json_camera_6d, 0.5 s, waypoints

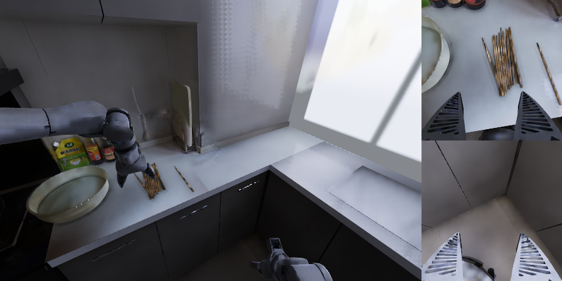R 241 553 765, -1 52 85, 100 -1 2, 118. L -314 175 734, -14 66 74, 92 -18 34, 119. Base. Camera 641, 1 -87 -49
{"right": {"position": [0.241, 0.553, 0.765], "rotation": [-0.019, -0.854, 0.521, 1.000, -0.008, 0.023], "gripper": 0.118}, "left": {"position": [-0.314, 0.175, 0.734], "rotation": [-0.358, -0.727, 0.586, 0.923, -0.182, 0.339], "gripper": 0.119}, "base": [0.000, 0.000, 0.000]}

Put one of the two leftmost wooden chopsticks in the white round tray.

{"right": {"position": [0.241, 0.553, 0.765], "rotation": [-0.019, -0.854, 0.520, 1.000, -0.008, 0.023], "gripper": 0.118}, "left": {"position": [-0.314, 0.174, 0.734], "rotation": [-0.359, -0.727, 0.585, 0.923, -0.183, 0.339], "gripper": 0.119}, "base": [0.022, 0.001, -0.035]}
